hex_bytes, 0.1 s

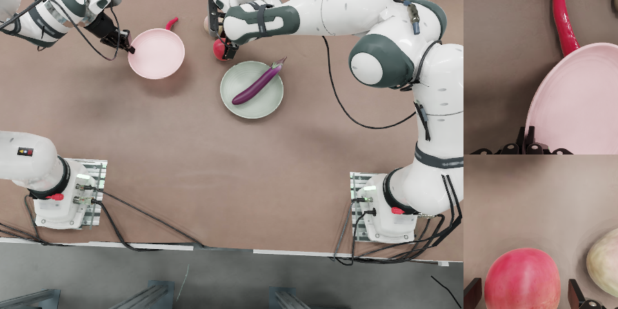R -25 1024 689, -31 95 -3, -8 0 100, 88. L -348 980 651, 46 89 -8, 87 -46 -19, 6. Camera 1064, 0 96 27, 100 -1 0

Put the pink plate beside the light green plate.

80080080080080080000F7EA8BE8B180179B8CDFFF
